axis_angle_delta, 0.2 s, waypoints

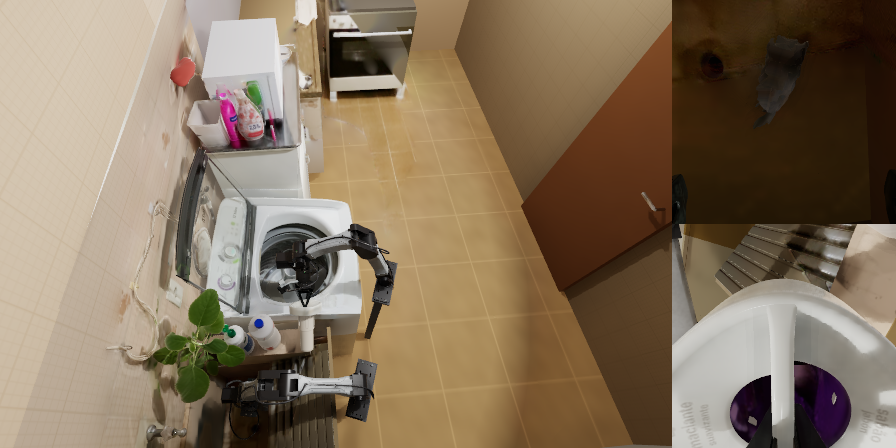R 294 13 641, -27 81 -53, 47 -37 -80, 7. L 442 369 266, 8 2 -100, 19 -98 -1, 97. Camera 59 395 1939, 14 -50 -85, -96 -27 0

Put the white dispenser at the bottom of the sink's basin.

right rotation: 0.96 0.29 -0.03 0.1; gripper: 0.0
left position: 1.2 0.4 8.1; rotation: 0.33 -0.60 -0.72 11.6; gripper: 9.8
